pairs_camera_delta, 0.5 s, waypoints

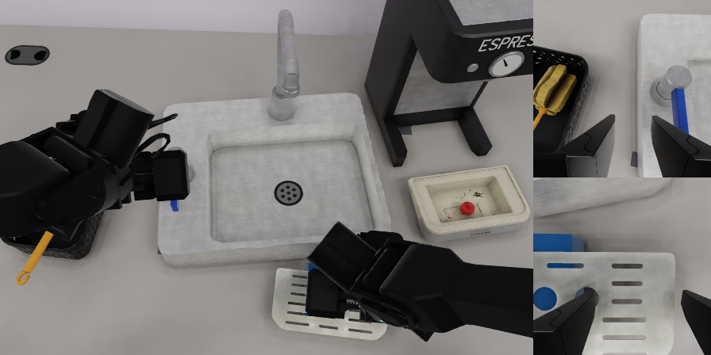R 150 180 660, 5 26 96, 99 8 -8, 68. L -195 -3 630, -5 -10 99, 100 -8 4, 30. Camera 710, 0 -52 -85

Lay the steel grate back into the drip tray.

R: position x=+0 y=+2 z=+4 rotation rx=+0.0 ry=+0.0 rz=+0.1 grip=+1 | L: position x=+0 y=+0 z=+0 rotation rx=+0.0 ry=+0.0 rz=+0.0 grip=+1
